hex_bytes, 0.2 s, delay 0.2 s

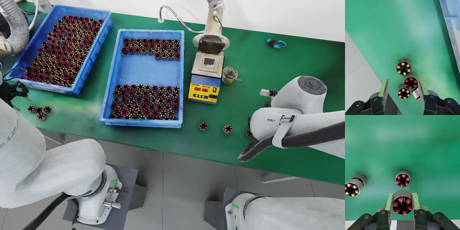R 353 744 260, 0 100 0, 98 0 -18, 34. L -683 752 388, -2 100 0, 56 1 83, 55. Camera 831, 0 91 40, 100 0 0

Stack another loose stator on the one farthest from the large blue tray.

800800800800800800FFD80080080080080080064B
